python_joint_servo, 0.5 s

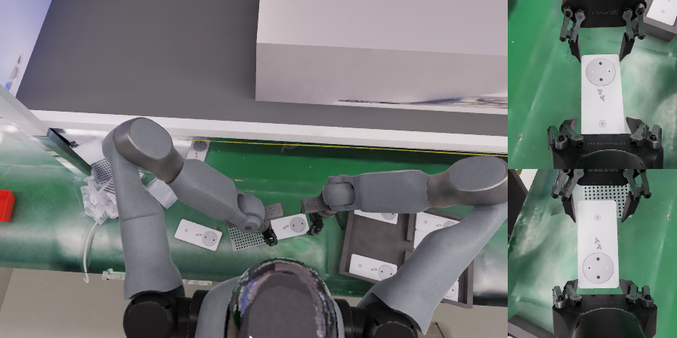R joints -137 -56 63 116 51 -25 -23, 316 -127 81, -5 20 -98, 96 27 1, 71. L joints 144 72 -70 -120 -108 22 -21, 289 -23 79, 9 -31 -95, -96 -26 0, 83. Camera 15 35 1279, 38 2 -92, 6 -100 1
right.servo_j([-2.386, -0.980, 1.098, 2.026, 0.892, -0.432, -0.398])
right.gripper.move(0.071)
left.servo_j([2.509, 1.261, -1.226, -2.098, -1.885, 0.377, -0.371])
left.gripper.move(0.083)

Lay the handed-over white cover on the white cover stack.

right.servo_j([-2.386, -0.983, 1.098, 2.025, 0.897, -0.432, -0.394])
right.gripper.move(0.084)
left.servo_j([2.510, 1.263, -1.227, -2.099, -1.889, 0.377, -0.372])
left.gripper.move(0.056)
